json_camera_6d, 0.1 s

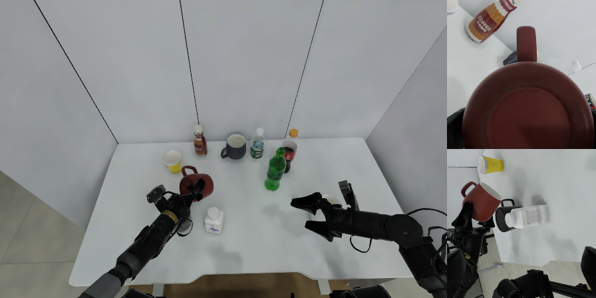R 216 175 619, -72 4 69, 52 70 49, 100. L -102 132 758, 38 -48 79, 63 -50 -60, 93. Camera 844, -2 -63 -78
{"right": {"position": [0.216, 0.175, 0.619], "rotation": [0.465, -0.711, 0.527, 0.516, 0.702, 0.492], "gripper": 0.100}, "left": {"position": [-0.102, 0.132, 0.758], "rotation": [-0.681, -0.724, -0.109, 0.626, -0.498, -0.600], "gripper": 0.093}}

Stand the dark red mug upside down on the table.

{"right": {"position": [0.228, 0.190, 0.635], "rotation": [0.432, -0.781, 0.451, 0.613, 0.621, 0.487], "gripper": 0.100}, "left": {"position": [-0.133, 0.116, 0.761], "rotation": [-0.649, -0.731, -0.210, 0.707, -0.479, -0.520], "gripper": 0.081}}
